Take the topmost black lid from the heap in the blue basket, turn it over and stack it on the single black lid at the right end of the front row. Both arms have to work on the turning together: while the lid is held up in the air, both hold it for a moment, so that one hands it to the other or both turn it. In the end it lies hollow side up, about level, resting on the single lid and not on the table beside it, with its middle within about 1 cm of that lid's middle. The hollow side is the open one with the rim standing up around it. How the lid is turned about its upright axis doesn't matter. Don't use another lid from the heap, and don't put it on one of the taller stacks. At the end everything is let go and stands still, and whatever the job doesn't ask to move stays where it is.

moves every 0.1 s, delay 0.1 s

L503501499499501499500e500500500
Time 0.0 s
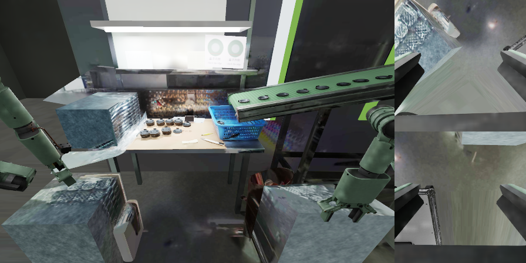C526 R614624333500600502600500497077e663596317 L395593351502598522576513436077e351572336 E500526

L512500498498504497500e500499500
L523502494495508494500e500498500
L534502489492512491500e500498500
L544500485489514488500e500498500
L552496482487515485500e500497500
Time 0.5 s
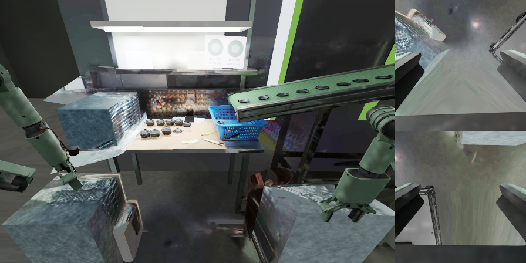C526 R614624333500600502600500497077e663596317 L407595347514599510566498425077e351573336 E500526

L558490479487516481500e500498500
L562481478487515477500e499499500
L564472480486514475500e499498500
L564462484486512472500e500497500
L562452491487509470500e499498500
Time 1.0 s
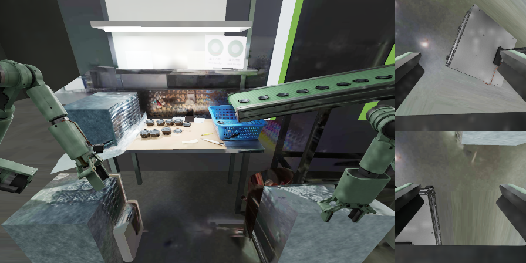C526 R614624333500600502600500497077e663596317 L439585335549584476534456417077e351572336 E500526

L558443501489505469500e500497500
L553438511490501469500e500497500
L545436521491498470500e500498500
L536436531492495472500e500498500
L528440538494492475500e500498500
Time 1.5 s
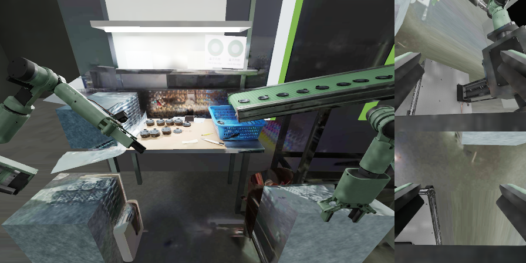C526 R614624333500600502600500497077e663596317 L467554339583538460497432427077e350571336 E500526

L520446542495491478500e500498500
L513455542496491481500e499498500
L507464538497491485500e499498500
L503474530498493490500e499499500
L501485517499496494500e500499500
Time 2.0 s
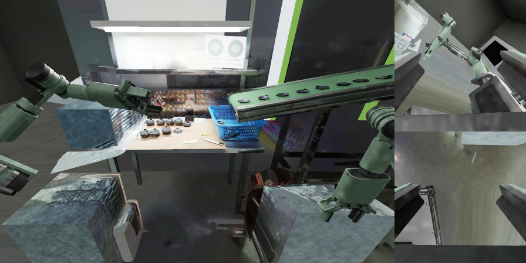C526 R614624333500600502600500497077e663596317 L475530359596503472483429432077e350571336 E500526

L501494506e500500500
L501498501
hold
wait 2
Le491486497
Le484474494
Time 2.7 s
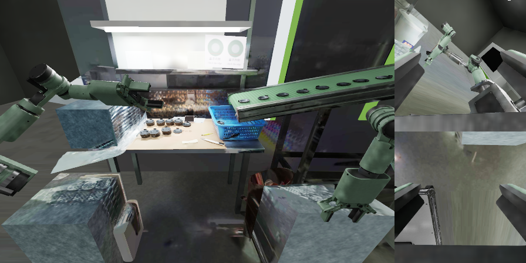C526 R614624333500600502600500497077e663596317 L475528363597499475482429432077e350569335 E500526

Le483469493
Le484466492
L498500502e484462491
L497499504e485461490
L497499506e488468492
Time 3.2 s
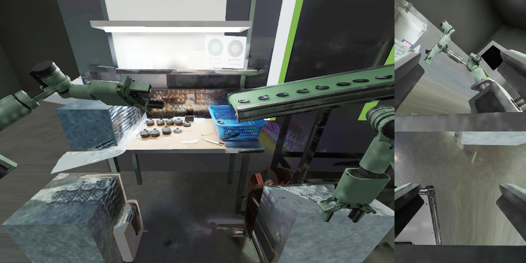C526 R614624333500600502600500497077e663596316 L476529361596500474481429432077e344557333 E500526

L498498505e491471493
L498500504e492474494
R500502500 L499503502e493477495
R501506499 L500506501e495482495
R501507500 L500508500e496485496
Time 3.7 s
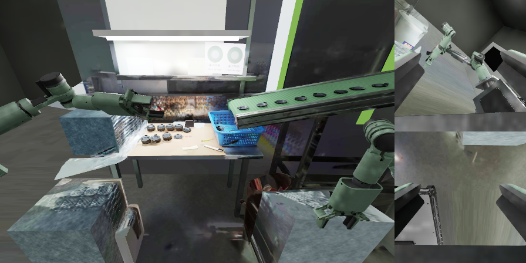C526 R614634334500600502600500497077e666601310 L475538363597499475482429432077e341558331 E500526

R501508500 L499508501e496487496
R501508500 L499508500e497488496
R501509499 L500509499e498489496
R501509499 L500510499e498489497
R501509500 L500509500e499489496
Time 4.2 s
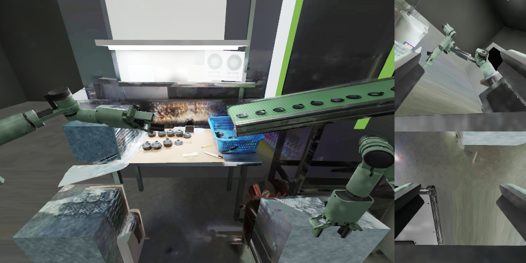C526 R614646334500600502600500496077e669605302 L475550363597499476482429432077e340563330 E500526

R501509500 L500509500e499489497
R501510499 L500509499e499489497
R501510499 L500509499e500489497
R501509499 L500509499e500489497
R501509500 L500509499e501489497
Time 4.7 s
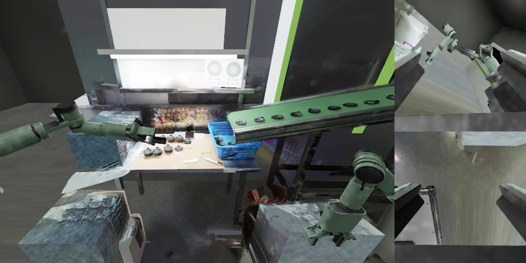C526 R614658334500600503600500497077e672608294 L475562363597499475482429432077e340569328 E500526

R501509500 L500509499e501489497
R501510499 L500509500e501489497
R501510499 L500509500e502489497
R501509499 L500509499e502489497
R501509500 L500510499e502490497
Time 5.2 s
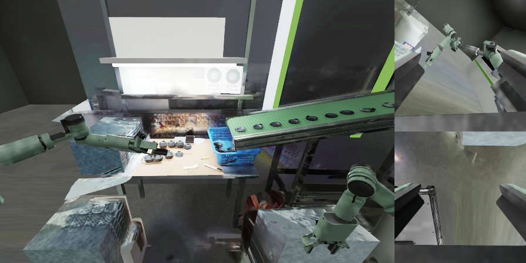C526 R614670334500600503600500497077e672612288 L475575363597499475482429432077e340575328 E500526

R501509500 L500509499e502491498
R501510499 L500509499e503492498
R501510499 L500509500e503492498
R501508499 L499509500e503492498
R500508500 L500508499e503493498
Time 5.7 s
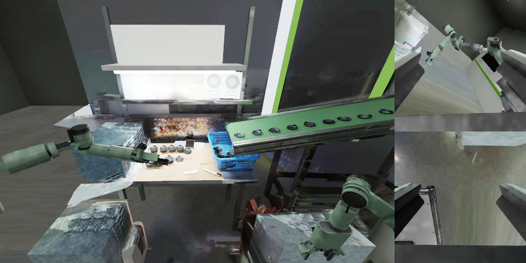C526 R614681334500600503600500497077e672615284 L475585363597499475482429432077e342580327 E500526

R500508500 L500507499e503493498
R500508499 L500508500e503493499
R501507499 L500508500e504493499
R501507500 L500507499e504493499
R500506500 L500506499e503493499
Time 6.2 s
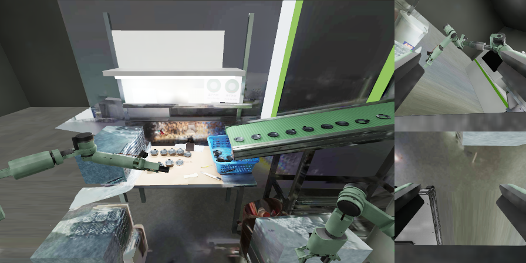C526 R614690334500600503600500497077e671617281 L475594363597499475482429432077e343584326 E500526

R500506499 L500506500e503493499
R500506500 L500506500e504493499
R500506500 L500505500e504493499
R500505500 L500505500e503493499
R500506500 L500506500e504493499
